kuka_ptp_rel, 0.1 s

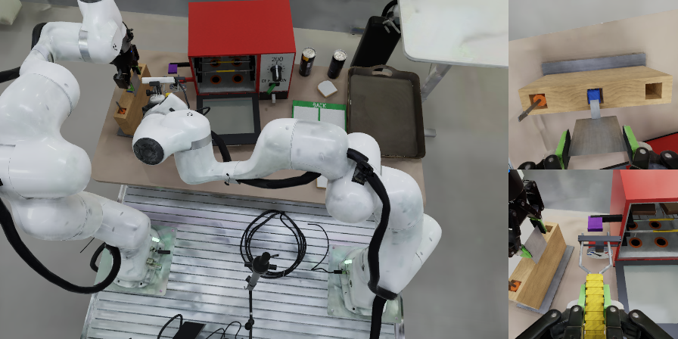R joints 51 31 31 -79 -72 113 94, 371 297 256, 78 14 -61, 17 -99 -1, 20. L joints -14 -14 18 -127 5 114 -84, 482 455 191, 0 0 -100, 100 -7 0, 63. Camera -209 -9 1170, 39 3 -92, 11 -99 2

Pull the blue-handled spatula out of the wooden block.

R: GRIP(0.0)
L: GRIP(22.5)
